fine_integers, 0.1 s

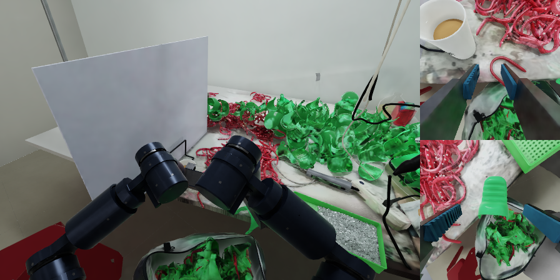R 531 -124 79, 35 -22 -91, -88 -40 -25, 91. L 640 50 62, 53 -23 -81, -39 -92 0, 33. Base. Camera 140 2 557, 85 -1 -53, -2 -100 -1
53088,-12448,7944,-25313,17052,-6608,9146,64008,4970,6227,28200,-5743,9011,3322,0,0,0

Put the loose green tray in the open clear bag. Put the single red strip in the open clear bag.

53829,-12789,5254,-25102,17490,-6589,9153,64870,4669,3626,28031,-6231,8897,3242,-18,1,0
